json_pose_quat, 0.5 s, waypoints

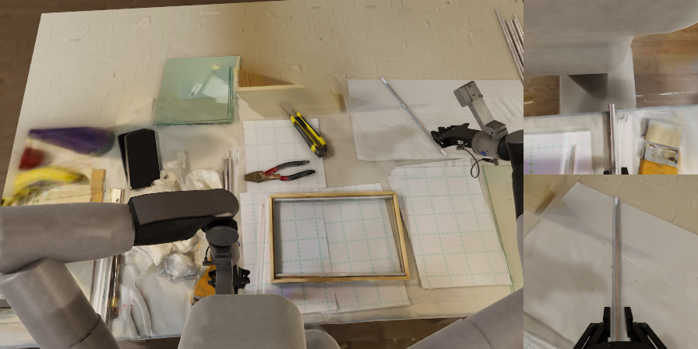R 584 -488 47, 62 30 -73, 43 -90 0, 16. L 213 60 33, -28 1 -96, 1 100 0, 14. Camera 8 -13 1038, 44 -1 -90, -5 -100 -1
{"right": {"position": [0.584, -0.488, 0.047], "rotation": [0.082, -0.907, -0.205, -0.358], "gripper": 0.016}, "left": {"position": [0.213, 0.060, 0.033], "rotation": [0.142, -0.007, -0.990, -0.002], "gripper": 0.014}}

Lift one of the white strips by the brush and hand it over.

{"right": {"position": [0.574, -0.493, 0.077], "rotation": [0.082, -0.908, -0.205, -0.357]}, "left": {"position": [0.212, 0.058, 0.017], "rotation": [0.143, -0.008, -0.990, 0.002]}}
